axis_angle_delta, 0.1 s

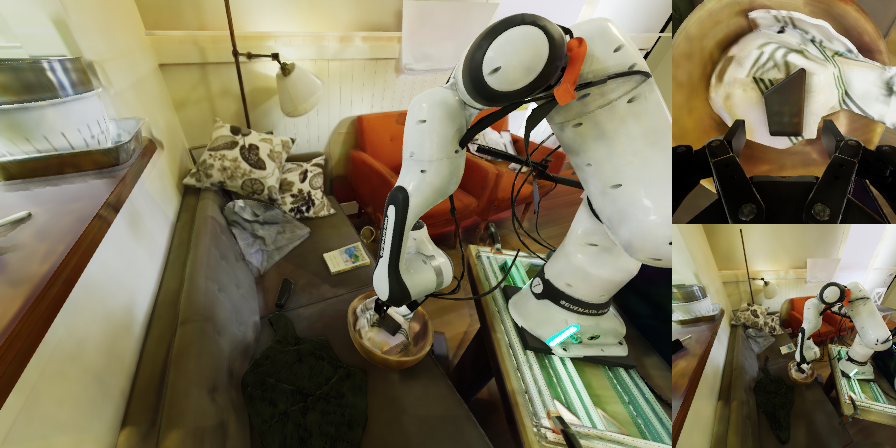R 345 -50 198, 0 2 -100, -61 -79 -2, 70. Camera 423 433 900, 16 -77 -61, -98 -20 0

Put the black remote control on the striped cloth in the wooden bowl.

position: -0.4 0.2 7.7; rotation: -0.80 0.02 0.60 1.2; gripper: 8.1
